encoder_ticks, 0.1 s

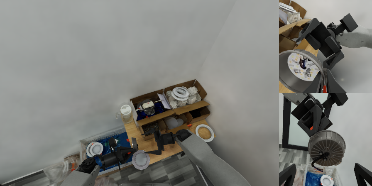R joints -1 -25 36 79 -15 38 68, 348 27 247, -19 98 -1, 95 18 26, 87. L joints -29 28 -13 -102 35 7 51, 308 86 270, 37 -92 -11, -75 -36 56, 8. Torso joints -30. Base. Camera 158 57 998, 56 0 -83, 0 -100 0
2038,1765,2456,2950,1873,2479,2825,87,1722,2363,1899,893,2447,2128,2623,8,-30,0,0,2048

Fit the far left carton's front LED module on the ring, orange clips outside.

2040,1770,2457,2951,1878,2477,2825,88,1715,2359,1900,892,2450,2127,2619,0,-30,0,0,2048
